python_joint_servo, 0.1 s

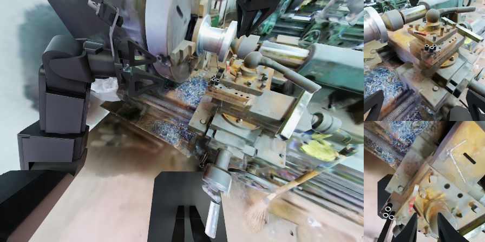R joints -119 28 112 -97 -120 -53 74, 591 -147 1237, 13 -6 -99, 15 -99 7, 23. L joints 30 -32 -12 118 79 -27 -71, 481 101 1198, 29 -89 -35, -95 -31 -1, 100. Torso joints 16. Base. Camera 220 26 1376, 50 2 -87, 1 -100 -1
right.servo_j([-2.080, 0.492, 1.948, -1.685, -2.087, -0.920, 1.293])
right.gripper.move(0.023)
left.servo_j([0.524, -0.565, -0.210, 2.059, 1.370, -0.466, -1.233])
left.gripper.move(0.100)
torso.move(0.016)
base.move(0.000, 0.000, 0.000)

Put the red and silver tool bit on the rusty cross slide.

right.servo_j([-2.060, 0.456, 1.912, -1.713, -2.161, -1.115, 1.254])
right.gripper.move(0.024)
left.gripper.move(0.099)
